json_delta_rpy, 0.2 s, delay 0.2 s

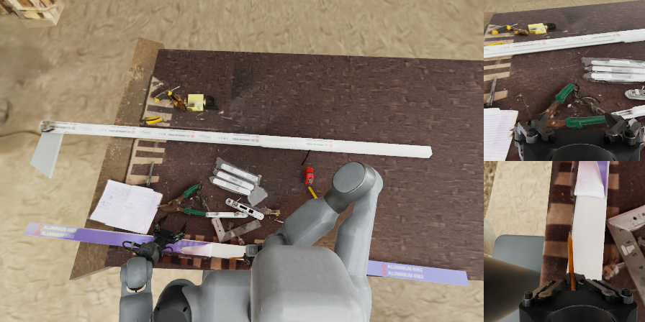R 158 33 43, -3 34 -94, 100 8 0, 7. L 294 323 142, 77 -23 -59, -28 -96 1, 89. Camera 59 59 1277, 41 0 -91, 2 -100 1

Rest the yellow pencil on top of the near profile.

{"right": {"position": {"x": 0.2, "y": -0.3, "z": -0.1}, "rotation": {"roll": 0.0, "pitch": 0.0, "yaw": -0.4}, "grip": 0.25}}
